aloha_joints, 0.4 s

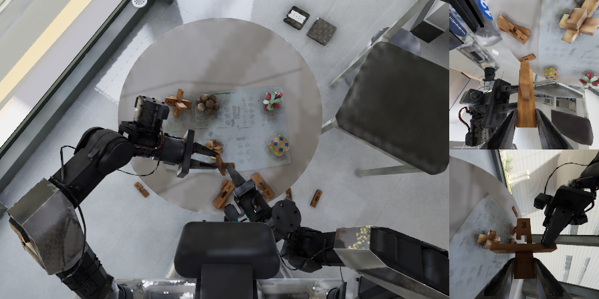R joints 65 96 -39 -68 -33 -111, 336 -3 610, 80 52 -30, 26 14 96, 24. L joints -31 103 -109 47 -48 -131, 355 35 637, -17 -90 -40, 96 -7 -27, 24. Camera 302 0 1161, 15 2 -99, 0 -100 -2
[-0.542, 1.791, -1.897, 0.824, -0.840, -2.291, 0.26, 1.127, 1.678, -0.675, -1.190, -0.569, -1.936, 0.26]

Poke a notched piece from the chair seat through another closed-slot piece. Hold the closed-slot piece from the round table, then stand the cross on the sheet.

[-0.543, 1.791, -1.897, 0.821, -0.840, -2.291, 0.00, 1.123, 1.670, -0.672, -1.183, -0.571, -1.935, 0.00]
